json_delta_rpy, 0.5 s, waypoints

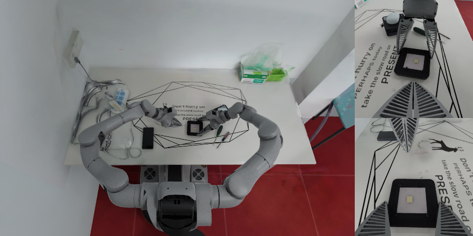R 530 -159 32, 3 65 -76, 100 -4 0, 102. L 519 -29 82, 8 -64 -77, -99 -12 0, 0. Camera -146 19 1355, 49 -2 -87, 0 -100 3

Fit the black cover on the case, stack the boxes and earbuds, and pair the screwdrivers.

{"right": {"position": {"x": 1.0, "y": 0.1, "z": 0.3}, "rotation": {"roll": 0.0, "pitch": -0.1, "yaw": 0.3}, "grip": 1.00}, "left": {"position": {"x": 0.0, "y": -0.1, "z": 0.1}, "rotation": {"roll": 0.0, "pitch": 0.0, "yaw": -0.1}}}
